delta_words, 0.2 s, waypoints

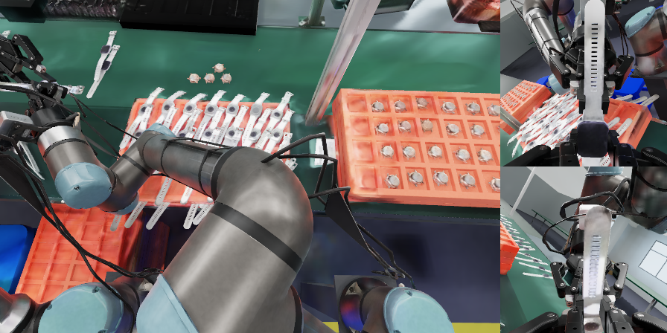R -473 451 375, -62 10 78, 64 -51 57, 20. L -485 477 412, 76 45 -46, -65 51 -57, 35. Camera 737, 0 92 39, 100 1 0

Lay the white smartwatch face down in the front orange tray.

R up 1 tipaway 0 close 13 L left 1 up 1 near 1 tipaway 0 open 29
